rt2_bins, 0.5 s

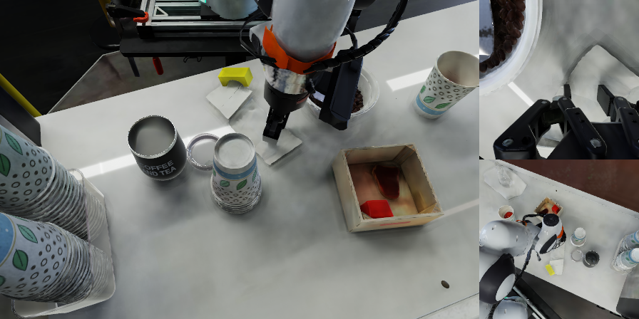R 416 83 19, -4 -6 -100, 94 -34 -1, 35. Camera 745 21 532, -46 -1 -89, 0 100 -2

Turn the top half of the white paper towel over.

0 139 143 165 131 125 166 149
